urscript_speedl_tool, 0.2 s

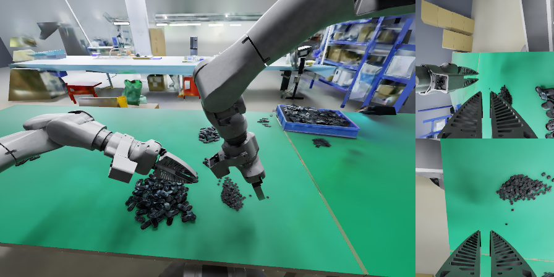R 168 443 359, 41 91 4, -8 -1 100, 20. L -53 371 363, 87 49 -2, -49 86 -10, 17. Base. Camera 593, 0 54 84, 100 0 0

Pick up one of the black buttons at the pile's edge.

speedl(in_tool([0.000, 0.000, 0.000, 0.00, 0.00, 0.00]), a=5) # right
rq_move(212) # right
speedl(in_tool([0.000, 0.000, 0.000, 0.00, 0.00, 0.00]), a=5) # left
rq_move(218) # left
set_base([0.051, 0.002, 0.01])
